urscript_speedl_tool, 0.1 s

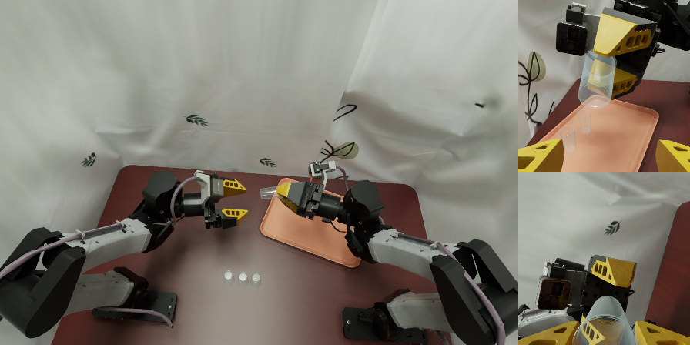R 66 644 371, -95 -1 32, 7 97 24, 30. L -28 659 355, 99 5 11, 11 2 -99, 52. Camera 871, 1 83 55, 100 -2 0

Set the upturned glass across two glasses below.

speedl(in_tool([-0.004, -0.012, 0.018, 0.15, 0.03, 0.02]), a=5) # right
rq_move(177) # right
speedl(in_tool([0.010, -0.015, 0.016, 0.04, 0.05, -0.07]), a=5) # left
rq_move(114) # left
